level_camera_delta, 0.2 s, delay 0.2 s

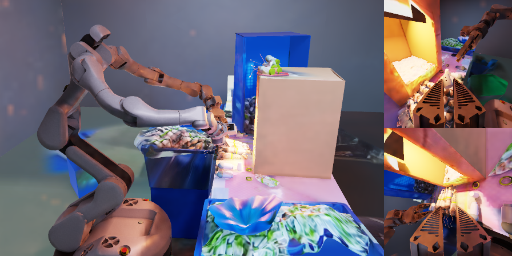R 179 696 1705, 37 58 73, 5 77 -64, 42. L 181 706 1874, 29 45 -84, -94 -4 -35, 29. Camera 850, 0 34 94, 100 0 0

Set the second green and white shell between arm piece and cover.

R487500501511497504502 L486497447487510499497
